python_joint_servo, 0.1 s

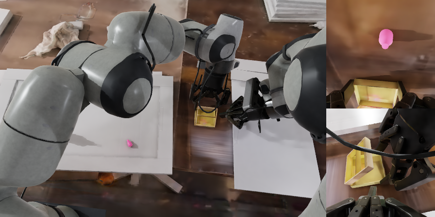R joints 23 24 -28 -140 81 127 -153, 448 -203 27, 11 66 -74, 98 -18 -1, 0. L joints -22 60 -22 -70 4 103 -41, 473 -139 8, -46 4 -89, 2 -100 -6, 75. Camera 2 11 865, 47 1 -88, 11 -99 4
right.servo_j([0.405, 0.422, -0.487, -2.438, 1.413, 2.217, -2.678])
right.gripper.move(0.000)
left.servo_j([-0.387, 1.048, -0.382, -1.217, 0.070, 1.798, -0.722])
left.gripper.move(0.075)

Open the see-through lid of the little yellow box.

right.servo_j([0.437, 0.369, -0.461, -2.482, 1.471, 2.279, -2.662])
left.gripper.move(0.064)
